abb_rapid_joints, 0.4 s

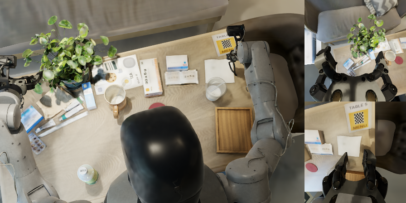R joints -48 -50 75 -65 -48 4 74, 532 -461 123, 35 -2 -94, -13 -99 -3, 45. L joints 56 -62 -101 -103 50 -14 -78, 559 359 381, 80 -18 -57, -24 -97 -3, 121. Camera -34 44 1607, 29 -7 -95, -24 -97 0
T_ROB_R: MoveAbsJ [-47.6,-50.0,75.1,-65.2,-48.3,3.8,74.0], vmax, fine, tool0;
T_ROB_R: g_MoveTo 44.7;
T_ROB_L: MoveAbsJ [55.9,-61.9,-100.8,-103.4,50.4,-14.4,-77.6], vmax, fine, tool0;
T_ROB_L: g_MoveTo 120.6;

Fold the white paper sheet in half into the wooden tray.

T_ROB_R: MoveAbsJ [-42.5,-52.4,70.9,-54.0,-49.3,3.6,72.4], vmax, fine, tool0;
T_ROB_R: g_MoveTo 43.6;
